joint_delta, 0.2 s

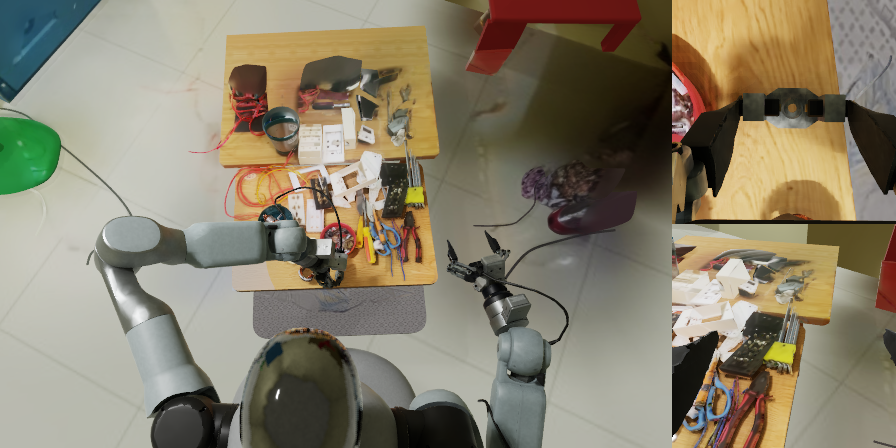R joints -96 62 72 134 39 -33 -25, 417 -341 271, 93 24 -28, 25 -97 1, 92. L joints 147 61 -86 -101 -62 29 21, 376 -32 23, -5 -41 -91, -100 10 1, 61. Camera 74 -40 1285, 34 2 -94, 2 -100 -1

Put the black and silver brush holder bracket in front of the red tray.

L494509519504488483490460
